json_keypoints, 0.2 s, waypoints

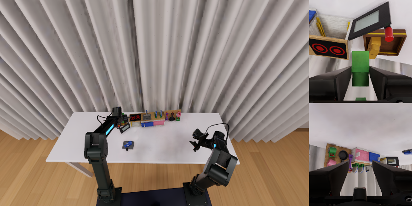R 296 -309 153, 57 49 -66, -66 76 0, 42. L 511 222 161, 61 -3 -79, -11 99 -13, 29. Camera -112 -5 1016, 68 -4 -73, -6 -100 0
{"right": {"points": [227.8, -368.1, 232.2, 316.1, -332.6, 152.7, 275.2, -285.4, 152.9]}, "left": {"points": [437.1, 226.2, 255.5, 508.1, 246.2, 157.7, 513.3, 197.9, 163.9]}}

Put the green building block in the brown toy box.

{"right": {"points": [227.7, -368.2, 232.0, 316.3, -332.9, 152.5, 274.8, -285.2, 152.7]}, "left": {"points": [458.7, 252.1, 245.7, 535.1, 263.6, 152.1, 537.0, 227.8, 156.2]}}
